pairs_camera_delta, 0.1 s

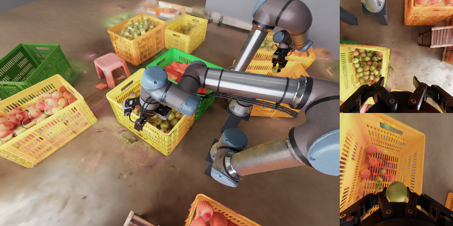R 861 -351 1253, 7 81 59, 6 58 -81, 61. L -113 41 720, -23 48 84, -48 70 -53, 87. Camera 1191, 0 -60 -80

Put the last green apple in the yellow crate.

R: position x=+113 y=+40 z=+53 rotation rx=-3.8 ry=+3.4 rz=+1.9 grip=-40 | L: position x=+0 y=+0 z=+0 rotation rx=+0.0 ry=+0.0 rz=+0.0 grip=+1
